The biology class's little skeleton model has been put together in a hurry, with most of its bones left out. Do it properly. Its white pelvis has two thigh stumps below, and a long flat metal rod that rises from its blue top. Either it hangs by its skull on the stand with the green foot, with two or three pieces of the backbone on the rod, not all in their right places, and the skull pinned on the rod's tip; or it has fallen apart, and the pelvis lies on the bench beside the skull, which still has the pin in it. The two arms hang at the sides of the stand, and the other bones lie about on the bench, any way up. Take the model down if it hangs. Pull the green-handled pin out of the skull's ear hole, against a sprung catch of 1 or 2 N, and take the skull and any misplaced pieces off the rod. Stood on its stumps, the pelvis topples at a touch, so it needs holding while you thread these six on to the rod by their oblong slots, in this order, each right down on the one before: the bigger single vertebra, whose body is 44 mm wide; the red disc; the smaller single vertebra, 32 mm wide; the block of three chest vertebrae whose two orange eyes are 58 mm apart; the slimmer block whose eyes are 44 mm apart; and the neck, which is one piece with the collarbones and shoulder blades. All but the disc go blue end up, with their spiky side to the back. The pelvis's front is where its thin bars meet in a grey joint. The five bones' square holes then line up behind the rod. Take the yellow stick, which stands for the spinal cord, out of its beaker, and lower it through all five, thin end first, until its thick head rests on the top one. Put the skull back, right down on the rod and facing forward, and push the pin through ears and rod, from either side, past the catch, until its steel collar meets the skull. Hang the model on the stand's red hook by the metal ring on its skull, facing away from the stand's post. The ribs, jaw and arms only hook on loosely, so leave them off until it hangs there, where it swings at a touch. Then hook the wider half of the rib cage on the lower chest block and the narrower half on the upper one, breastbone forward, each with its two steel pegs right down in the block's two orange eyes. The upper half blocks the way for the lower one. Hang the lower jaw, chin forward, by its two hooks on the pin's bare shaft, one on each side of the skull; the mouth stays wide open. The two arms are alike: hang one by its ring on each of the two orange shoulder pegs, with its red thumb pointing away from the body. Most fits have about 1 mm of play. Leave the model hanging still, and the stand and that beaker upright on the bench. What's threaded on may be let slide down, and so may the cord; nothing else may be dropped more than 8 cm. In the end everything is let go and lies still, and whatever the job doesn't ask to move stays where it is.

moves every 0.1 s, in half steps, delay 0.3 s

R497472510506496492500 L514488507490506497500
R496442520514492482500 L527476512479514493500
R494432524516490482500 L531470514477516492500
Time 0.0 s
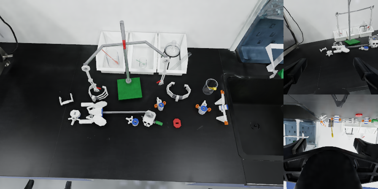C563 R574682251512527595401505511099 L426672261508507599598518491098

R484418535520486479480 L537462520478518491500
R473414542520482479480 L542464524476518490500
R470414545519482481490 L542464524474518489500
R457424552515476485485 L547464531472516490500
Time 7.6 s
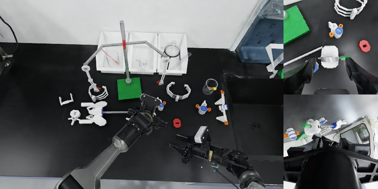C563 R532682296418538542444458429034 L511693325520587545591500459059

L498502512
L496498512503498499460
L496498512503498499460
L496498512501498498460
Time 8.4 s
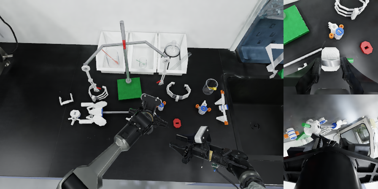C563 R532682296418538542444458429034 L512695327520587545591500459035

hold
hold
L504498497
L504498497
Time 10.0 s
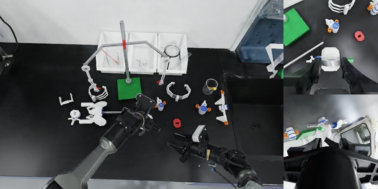C563 R529683298418538543443458429034 L505686320527588538583499444035

R473514513 L495494484500506496490
R475512509 L499494493500504496490
R477510508 L502496496
R477510508 L503498499
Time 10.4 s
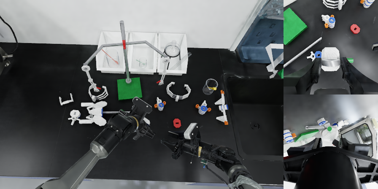C563 R524686301418538543443458429034 L502685315531588536578498438035

R478508507 L504498497
R478508507 L505496498
R480508508 L503498499
R478508507
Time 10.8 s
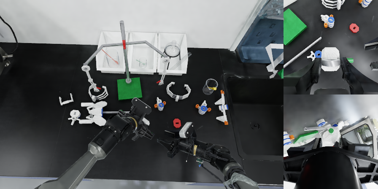C563 R521688302418539543443458430034 L502684315532588536577498436035

R485504503
R488502501
R494500499
R494500499
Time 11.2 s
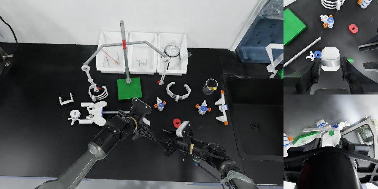C563 R519689303419539543443458430034 L502684315533587535577496437035

R494500499
R494498499
R495498497
R495500497
R497500496
hold
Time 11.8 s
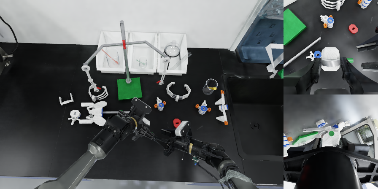C563 R518689304418539543443458430034 L502684315533587536577496437035

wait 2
R487510502499498502500
R477516506
R473520508
R481510506
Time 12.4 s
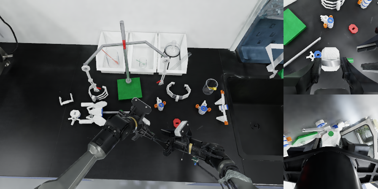C563 R518689304418539543443458429034 L502684315533587536577496437035

R485506510
R489504512
R488504514
R486504513
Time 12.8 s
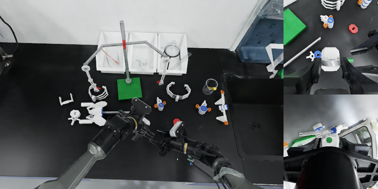C563 R513692304417539540445457428034 L502684315533587536577496437035

R490502511
R490502511
R490502511
R493500510
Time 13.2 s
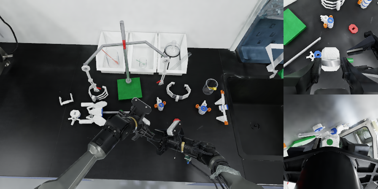C563 R511694305417539541445457429034 L502684315533587536577496437035

R496498507
R500496504502502501495
R502496505502502501495
R502496505501502503495
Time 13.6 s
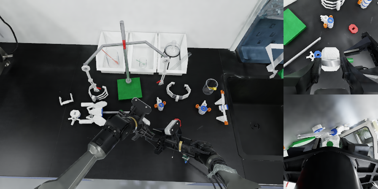C563 R510695306417539541445457429034 L502684315533587536577496437035

R503496504499502502495
R501494503500502500495
R501496503500502500495
R501496503500502500495
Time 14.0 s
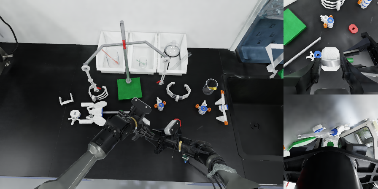C563 R509695306417539541445457429028 L502684315533587536577496437035

R500496500500500500495
R500496500500500500495
R500496500500500500495
R500496500500500500495
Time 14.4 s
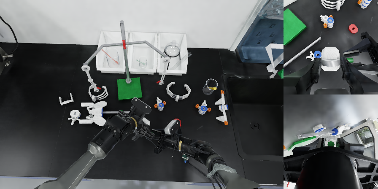C563 R510695307418539541444457429021 L502684315533587536577496437035

R500498500502500501495
R501498498502500501495
R501500498500500500495
R501500498500500500495
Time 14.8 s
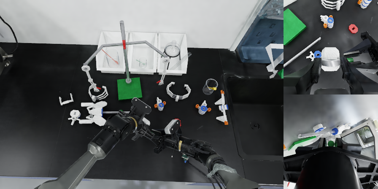C563 R510694307418539542444457429015 L502684315533587536577496437035

R501500498500500500495
R501500498500500500509
hold
hold
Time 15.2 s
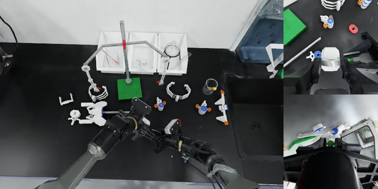C563 R510694307418539542444457429014 L502684315533587536577496437035

hold
R501498498
R500494496502498501500
R508494493
R515494490
R515496485
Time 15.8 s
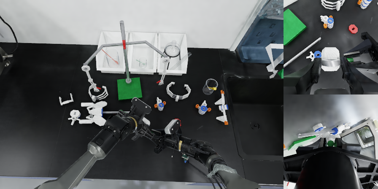C563 R510694307418539542444457429014 L502684315533587536577496437035

R514496482
R514496482
R516498482
R521498477
